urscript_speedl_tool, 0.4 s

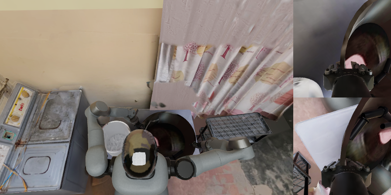R 433 1482 484, -35 89 30, -86 -43 28, 13. L -4 1462 616, 40 91 -13, 86 -42 -28, 38. Camera 1560, 2 83 56, 100 -2 0

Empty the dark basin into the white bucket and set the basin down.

speedl(in_tool([0.000, 0.000, 0.000, 0.00, 0.00, 0.00]), a=5) # right
rq_move(255) # right
speedl(in_tool([0.001, -0.001, 0.019, 0.00, 0.00, 0.00]), a=5) # left
rq_move(163) # left
